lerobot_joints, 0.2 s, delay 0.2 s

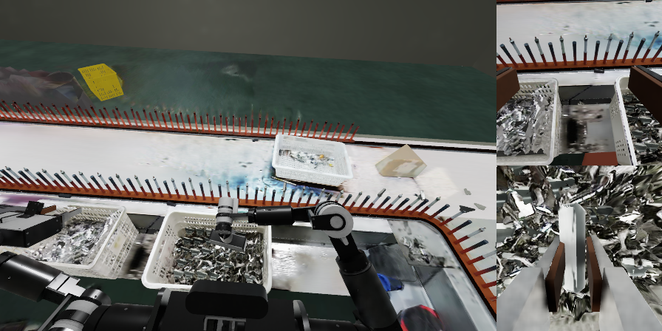R joints 34 117 -14 -70 117 78 101, 325 39 283, 21 -4 -98, -18 -98 0, 13. L joints -68 30 -23 -108 69 -120 126, 254 535 637, 80 -2 -60, -3 -100 -1, 74. Camera -49 -29 1191, 70 2 -71, 6 -100 4
{"right_j1.pos": 34.1, "right_j2.pos": 116.8, "right_j3.pos": -13.9, "right_j4.pos": -70.4, "right_j5.pos": 117.2, "right_j6.pos": 77.5, "right_j7.pos": 101.5, "right_grip.pos": 18, "left_j1.pos": -68.0, "left_j2.pos": 29.5, "left_j3.pos": -22.9, "left_j4.pos": -108.3, "left_j5.pos": 68.8, "left_j6.pos": -120.2, "left_j7.pos": 125.9, "left_grip.pos": 100}

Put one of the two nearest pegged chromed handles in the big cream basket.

{"right_j1.pos": 17.2, "right_j2.pos": 116.8, "right_j3.pos": -8.8, "right_j4.pos": -72.7, "right_j5.pos": 98.6, "right_j6.pos": 82.9, "right_j7.pos": 108.3, "right_grip.pos": 0, "left_j1.pos": -68.0, "left_j2.pos": 29.5, "left_j3.pos": -22.9, "left_j4.pos": -108.3, "left_j5.pos": 68.8, "left_j6.pos": -120.2, "left_j7.pos": 125.9, "left_grip.pos": 100}
